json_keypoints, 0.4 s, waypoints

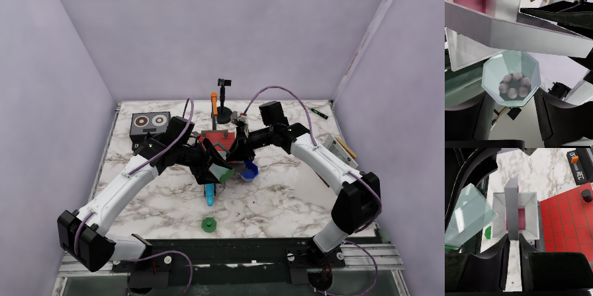R 285 3 250, -8 93 -35, 98 1 -21, 12. L 206 27 279, 13 -76 -63, 41 -54 73, 54. Camera -158 45 954, 56 -2 -83, -2 -100 2
{"right": {"points": [294.5, -109.4, 291.8, 269.4, 2.4, 253.0, 300.5, 2.6, 246.4]}, "left": {"points": [190.5, 118.9, 354.5, 221.1, 7.1, 306.0, 190.4, 47.2, 251.4]}}

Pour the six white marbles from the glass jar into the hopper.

{"right": {"points": [294.7, -109.4, 291.7, 275.4, 2.5, 251.5, 295.0, 2.6, 247.4]}, "left": {"points": [203.9, 123.6, 352.5, 213.9, 16.2, 297.2, 196.2, 32.3, 273.2]}}
